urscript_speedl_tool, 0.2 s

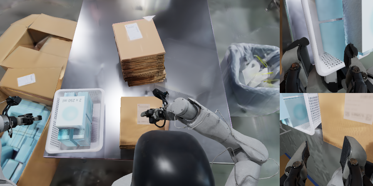R 52 955 364, -65 75 16, 75 66 -5, 54. L -522 975 357, 47 76 44, 87 -48 -10, 54. Camera 1225, 2 89 46, 100 -2 0

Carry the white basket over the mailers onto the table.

speedl(in_tool([-0.030, -0.080, 0.092, 0.04, 0.12, -0.02]), a=5) # right
rq_move(144) # right
speedl(in_tool([-0.021, -0.041, 0.021, -0.04, -0.28, -0.17]), a=5) # left
rq_move(143) # left
